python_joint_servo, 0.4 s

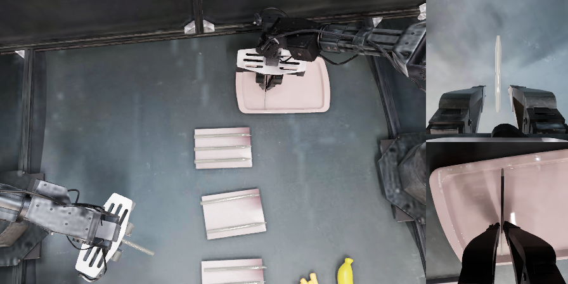R joints -39 21 12 0 55 61, 259 -146 15, 0 0 -100, -19 -98 0, 2. L joints -16 -5 42 2 51 -170, -79 204 53, 0 -2 -100, 88 -48 1, 28. Camera -184 14 937, 32 -2 -95, -10 -100 -1
right.servo_j([-0.678, 0.373, 0.218, -0.004, 0.964, 1.070])
right.gripper.move(0.002)
left.servo_j([-0.276, -0.088, 0.741, 0.032, 0.891, -2.964])
left.gripper.move(0.028)

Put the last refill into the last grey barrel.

right.gripper.move(0.000)
left.servo_j([-0.280, -0.079, 0.741, 0.035, 0.895, -2.970])
